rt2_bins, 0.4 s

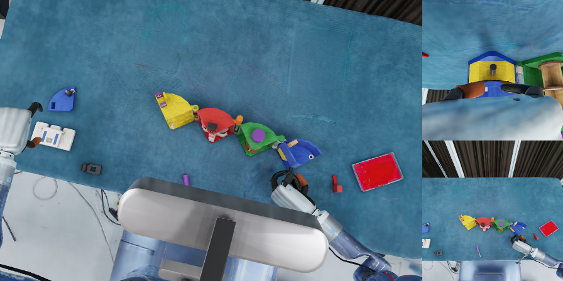R 366 -196 70, 82 -4 -58, 5 100 1, 22, tips 3 102 108, -8 123 134, -13 79 74, -29 85 66, -47 88 59. L 326 470 164, 29 -18 -94, 96 11 27, 64, tips 0 90 126, 14 148 136, 23 76 92, 36 81 76, 55 87 71. Camera 216 -5 1103, 18 4 -98, 23 -97 0

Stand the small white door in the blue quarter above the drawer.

0 120 101 147 163 147 99 179 128 128 128 128 128 128 128 128 128 128 128 128 128 128 128 123 153 74 181 168 123 79 128 128 128 128 128 128 128 128 128 128 128 128 128 128 128
